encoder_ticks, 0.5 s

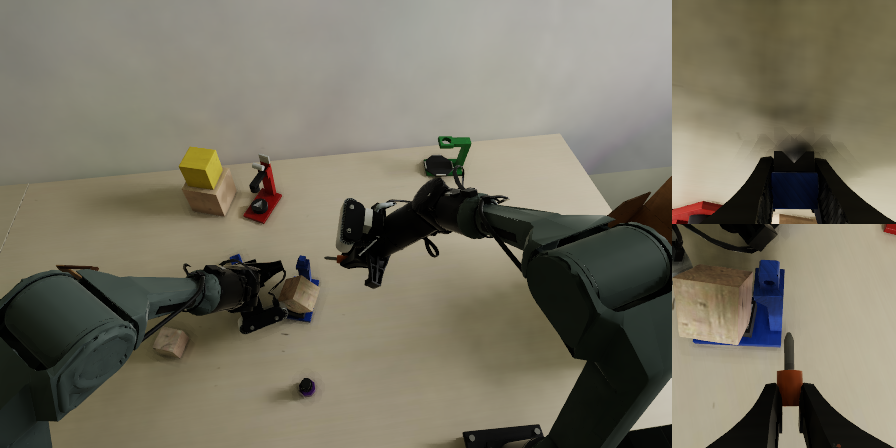R joints 15 113 -64 50 42 -100, 354 -89 102, 12 56 -82, 98 -21 0, 14. L joints -39 123 -60 65 30 65, 376 124 20, 53 17 -83, -31 95 0, 21. Camera 4 -34 723, 57 -5 -82, -9 -100 0
2219,3336,1323,2622,2521,909,14,1604,3446,1360,2790,2390,2788,21

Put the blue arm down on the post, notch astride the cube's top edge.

2219,3336,1323,2622,2521,909,0,1527,3283,1352,2722,2419,2969,8
